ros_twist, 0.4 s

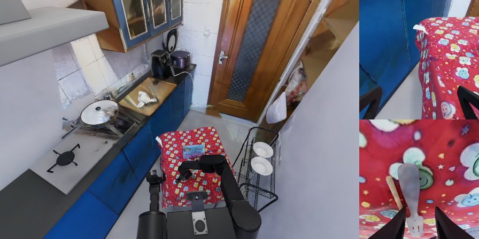R 440 -14 15, 22 -27 -94, 79 61 1, 38. L 438 241 97, 92 2 -39, 2 -100 0, 99. Camera -116 79 1253, 70 -4 -71, -7 -100 -1

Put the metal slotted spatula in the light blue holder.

right_twist: {linear: {x: 0.003, y: -0.001, z: 0.021}, angular: {x: 0.00, y: -0.01, z: 0.01}}
right_gripper: {position: 0.000}
left_twist: {linear: {x: 0.000, y: 0.000, z: 0.000}, angular: {x: 0.00, y: 0.00, z: 0.00}}
left_gripper: {position: 0.099}
